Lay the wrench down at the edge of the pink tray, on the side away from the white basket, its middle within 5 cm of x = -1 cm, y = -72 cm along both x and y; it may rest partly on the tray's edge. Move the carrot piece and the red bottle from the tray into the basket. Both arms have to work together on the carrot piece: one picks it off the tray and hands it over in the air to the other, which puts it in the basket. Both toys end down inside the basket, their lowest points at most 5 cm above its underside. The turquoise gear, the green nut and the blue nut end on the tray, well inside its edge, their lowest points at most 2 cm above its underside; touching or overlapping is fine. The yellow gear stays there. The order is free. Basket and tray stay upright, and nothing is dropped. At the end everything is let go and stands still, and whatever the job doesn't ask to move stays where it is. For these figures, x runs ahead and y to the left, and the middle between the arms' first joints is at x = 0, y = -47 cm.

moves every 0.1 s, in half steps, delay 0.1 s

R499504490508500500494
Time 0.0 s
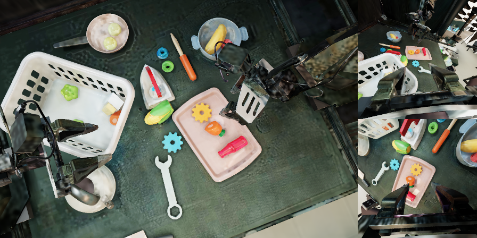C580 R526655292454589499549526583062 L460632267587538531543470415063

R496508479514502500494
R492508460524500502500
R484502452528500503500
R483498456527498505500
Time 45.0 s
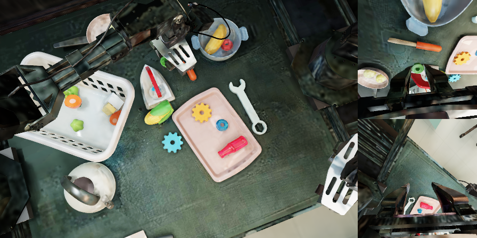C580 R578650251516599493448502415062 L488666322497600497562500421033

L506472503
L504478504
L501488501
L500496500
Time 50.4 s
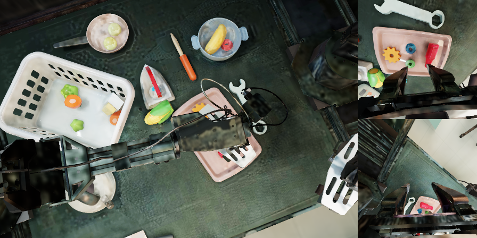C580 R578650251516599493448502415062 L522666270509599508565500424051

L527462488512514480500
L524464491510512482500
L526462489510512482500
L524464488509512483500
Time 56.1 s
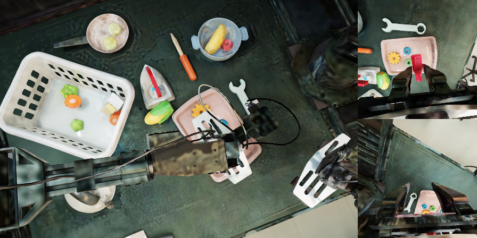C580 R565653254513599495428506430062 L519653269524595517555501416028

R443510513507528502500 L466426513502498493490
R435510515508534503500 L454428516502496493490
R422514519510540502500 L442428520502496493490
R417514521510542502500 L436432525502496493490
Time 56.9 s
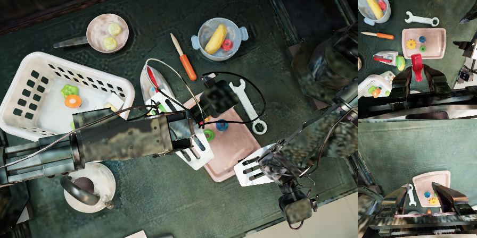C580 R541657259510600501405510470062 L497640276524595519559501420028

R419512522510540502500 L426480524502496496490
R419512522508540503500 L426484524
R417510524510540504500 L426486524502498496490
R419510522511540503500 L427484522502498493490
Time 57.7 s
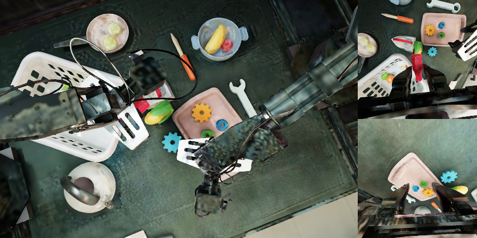C580 R513663266510599510403507525062 L467639285524595520564500423028

R417508524510540504500 L429494524502496496490
R417508524510540504500 L429494524
R426504521508536503500 L430496522500496497490
R437500518507530504500 L440496521
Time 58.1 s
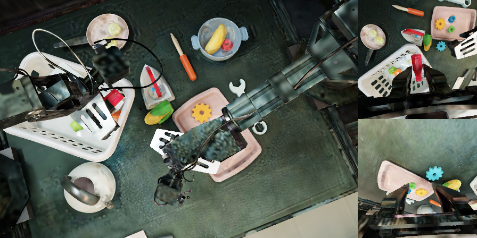C580 R501665268512598513411505545062 L455638289524595521566500425028

R452496516504522504500 L454496516
R466496511503516503500 L464496512
R474494508503510503500 L473498509501498499490
R480492508501508504500 L477498508
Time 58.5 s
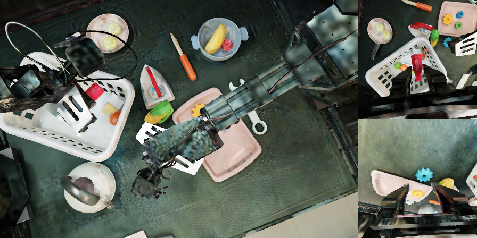C580 R496667270513598515416503554062 L447638291524595522567500426028

R481490507501506504500 L483498508
R483490508501506504500 L486498508
R486492508 L493498507
R490490507 L494498506
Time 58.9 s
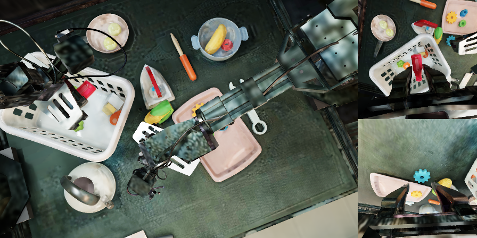C580 R494667270513598516417502556062 L443638292524595522567500426028

R491490505 L493498504
R491488505 L491498505
R493490504 L491498505
R496492504 L496500504
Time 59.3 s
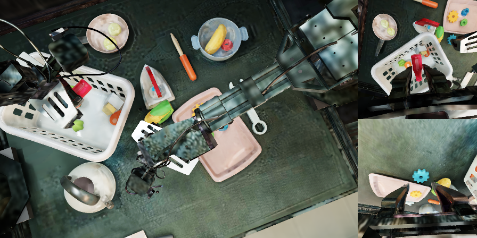C580 R494667270513598516418501557062 L441638293524595522567500426028

R497492500
R499492499 L504500502
R499492499 L507500502
R499494499 L507498502
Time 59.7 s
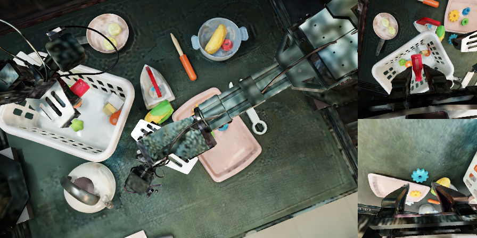C580 R493667271512598516418501557062 L441638293524595522567500426028

R499494499 L504500502
L504500502
L504500502
L504498502
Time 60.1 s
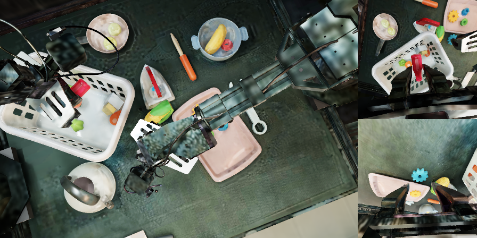C580 R493666271512598516418501557062 L441638293524594522567500426028

L504498502
hold
hold
hold
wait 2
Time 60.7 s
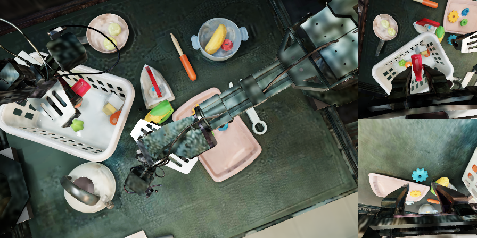C580 R493666271512598516418501557062 L441638293524594522567500426028

hold
R500512500 L500512500
R497522500 L500524500
R500542500 L500546500
R501560501 L496566498
R507568504 L496576498
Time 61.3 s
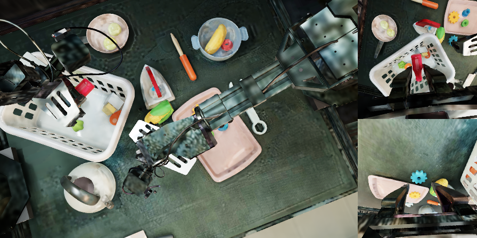C580 R492669270509599514418499557062 L443645294525594523567500425028

R511562506503500494500 L494580497
R513546507503500494500 L492580497
R513534507504500493500 L490582498
R511528509504500493500 L490580496
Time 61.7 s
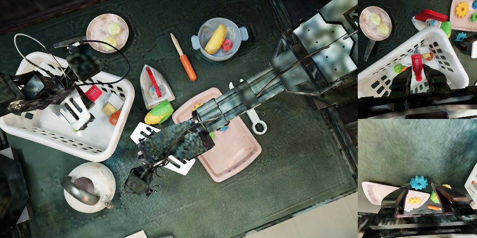C580 R492673270509599514418499557062 L443656294526594522566500425028

R513526507503500492500 L490578496
R510524507503500494500 L490570496
R508522506 L489562494
R508518506 L487548495
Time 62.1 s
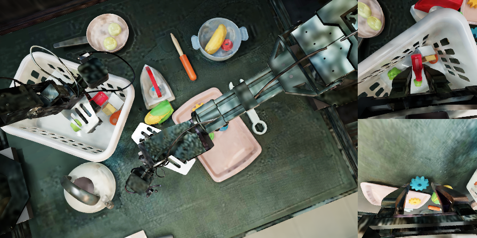C580 R492674270510598515418500557062 L443667295525594523566500425028

R507512504 L486538494
R504508504 L485524493
R501504501 L487514493
R500502503500500500475 L487508493
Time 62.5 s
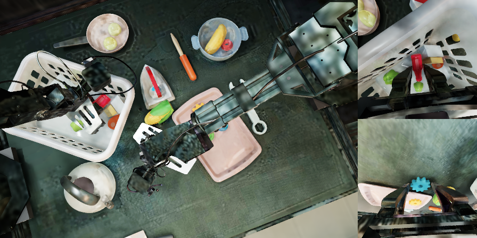C580 R493676270512598515418501557062 L443671295526594523566500425028

R500500503500500500475 L487508493
R500502503500500500484 L487508493
R499500501500502500484 L487508493
R499500501500502500484 L490504496
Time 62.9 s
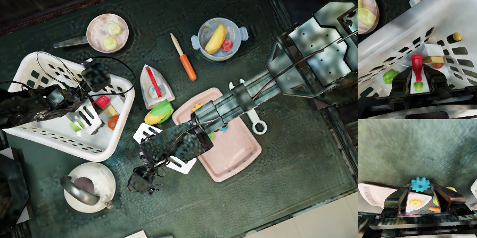C580 R493676270512598515418501557054 L442672294525594522567500425028

L496502498497498500517
L497500500499498499517
L497500500500500500512
hold
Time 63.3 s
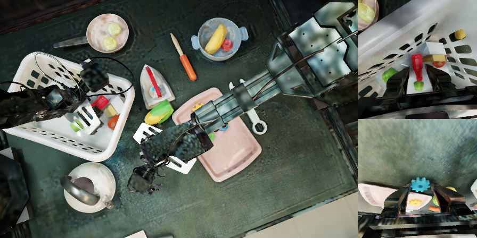C580 R493676270512598515418501557054 L442672294525594522567499426043

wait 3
R500488500
R500476500
R500460500
R496448496
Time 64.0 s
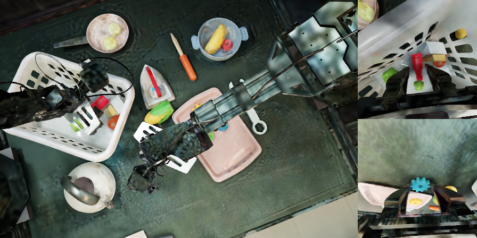C580 R494676272514598517418502558054 L442672294525594522567500426043

R492442491
R492446488497498506490
R492450488497496506490
R492454488497496506490
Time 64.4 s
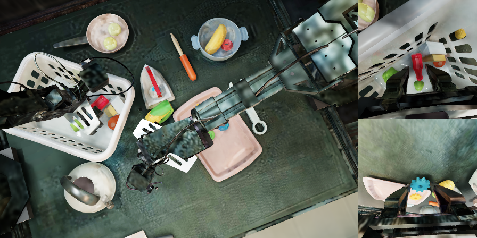C580 R494670272515597517419502558054 L442672294525594522567500426043

R492456488496498507490
R492458488496496507490
R492458488496496507490
R492458488496496504490
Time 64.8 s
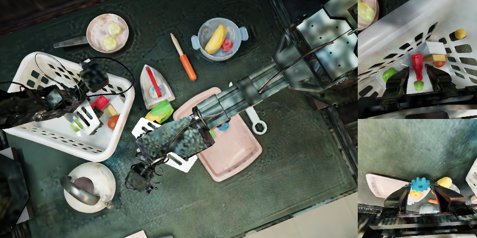C580 R494667272514598517419502558054 L442672294525594522567500426043

R492462488496498504490
R492468488497498506490
R492472488497498506490
R490472490496498507490
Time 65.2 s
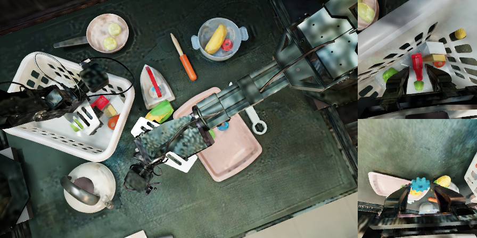C580 R494666272515597517419503558054 L442672294525594522567500426043

R490472490496496507490
R493474490497496506490
R493480490497498506490
R497488491
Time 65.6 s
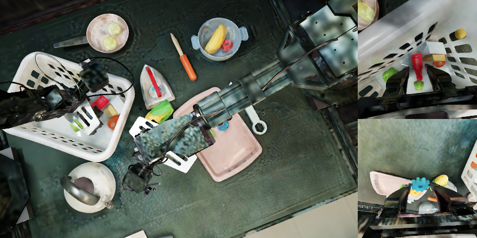C580 R493663271513598515418501558054 L442672294525594522567500426043

R500494494
R502498496
R502500496
R502500496
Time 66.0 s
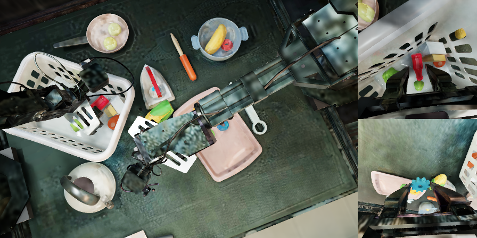C580 R493662271512598515418501558054 L442672294525594522567500426043

hold
hold
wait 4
R513502499 L500488500
R527504496 L499474499
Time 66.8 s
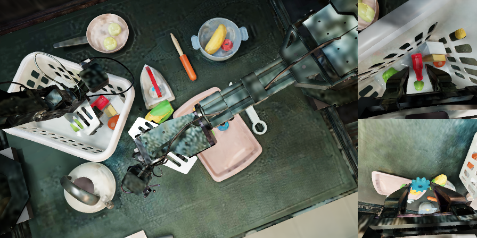C580 R493662271511598515418501557054 L441671294524595522567500426043

R551506496 L501446501
R569508495 L506424503
R552510497 L508440506
R548510498 L510436507
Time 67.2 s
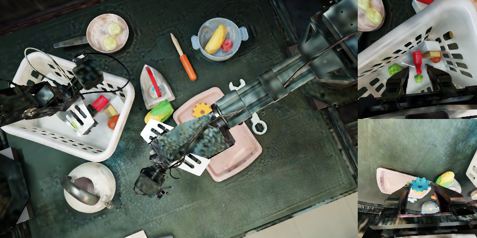C580 R501662269510598515418500557054 L440663293524595521568500426043

R551514501 L510426507
R557512501 L511410506
R565512496 L511408506503500497520
R569514497 L511408506501500499520
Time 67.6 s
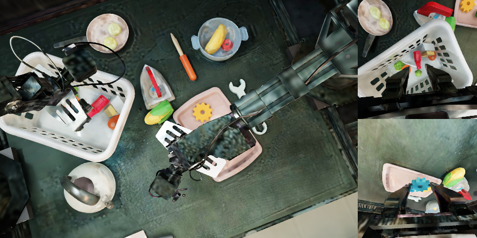C580 R509662268510598515418500557054 L440650293523595521568500427051

R558514500 L513426505501502499512
R562518499 L511434503
R572522500 L511434503
R576532499 L513440502
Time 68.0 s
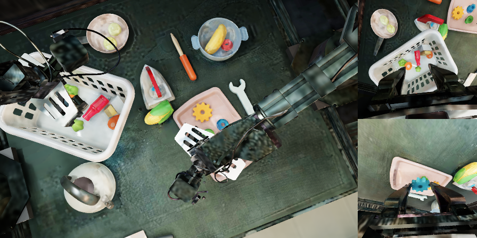C580 R519663267510598514418500557054 L440639294523595521568500427062

R575540497 L511450503
R557552501 L511470503
R540562504 L511482503
R524558508503500494490 L513488502
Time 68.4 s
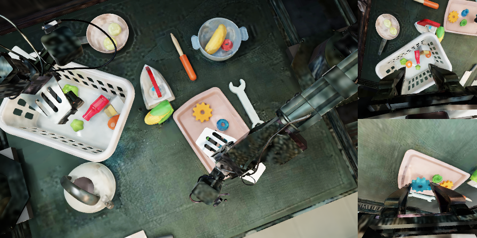C580 R528669265509599513418500557054 L440635294523595521568500427062

R517554512504502493490 L513488502
R514542512506502492490 L513488502
R512532513507502493490 L513488505
R512526513506502494490 L508492503
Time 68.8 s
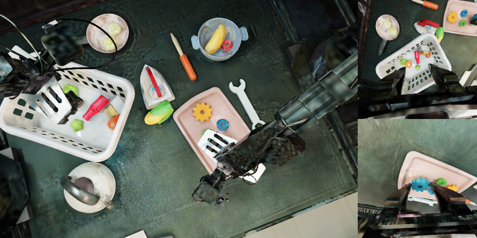C580 R529672265509599513418500557054 L441634294524595522568500426062

R512524513506502494490 L504496502
R512524513504502493490
R512522513506502494490
R510518510506500494514
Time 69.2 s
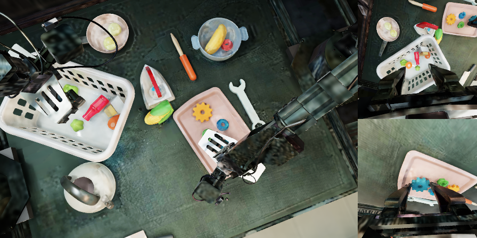C580 R530673266510598514418500557054 L441633294524594522567500426062

R506510506503500497510
R504506504501500499508
R503504503
hold
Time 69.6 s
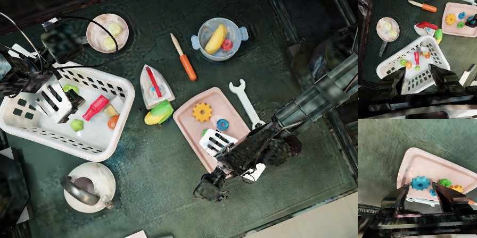C580 R531674267512598516418501557062 L441633294524595522567500426062

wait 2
R499488499
R500478500
R499458499
R496436496
